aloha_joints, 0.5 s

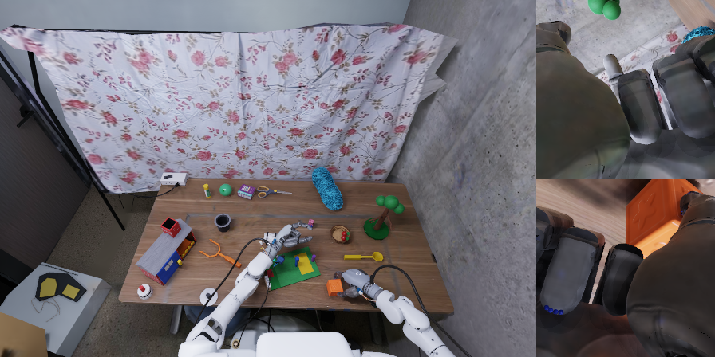R joints -101 -60 14 -120 -26 12 13, 358 -249 44, -2 26 -96, -100 -4 1, 46, tips -61 -141 231, -60 -198 231, -26 -142 131, -7 -150 124, 12 -154 121. L joints 41 16 40 -74 -15 -22 -5, 543 -126 185, -10 -99 1, 97 -10 -22, 39, tips -55 141 228, -56 190 228, -20 146 129, -1 149 124, 18 153 119. Camera -65 66 1251, 66 -1 -75, 0 -100 0
[0.708, 0.272, 0.705, -1.290, -0.254, -0.381, -0.095, 0.41, -0.055, 0.141, 0.228, -0.056, 0.190, 0.228, -0.020, 0.146, 0.129, -0.001, 0.149, 0.124, 0.018, 0.153, 0.119, -1.756, -1.054, 0.239, -2.087, -0.459, 0.217, 0.234, 0.48, -0.061, -0.141, 0.231, -0.060, -0.198, 0.231, -0.026, -0.142, 0.131, -0.007, -0.150, 0.124, 0.012, -0.154, 0.121]

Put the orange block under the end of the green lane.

[0.708, 0.272, 0.705, -1.290, -0.254, -0.381, -0.095, 0.43, -0.055, 0.141, 0.228, -0.056, 0.189, 0.228, -0.020, 0.146, 0.129, -0.001, 0.149, 0.124, 0.018, 0.153, 0.119, -1.789, -1.057, 0.310, -2.130, -0.427, 0.208, 0.272, 0.00, -0.061, -0.141, 0.231, -0.060, -0.198, 0.231, -0.026, -0.142, 0.131, -0.007, -0.150, 0.124, 0.012, -0.154, 0.121]
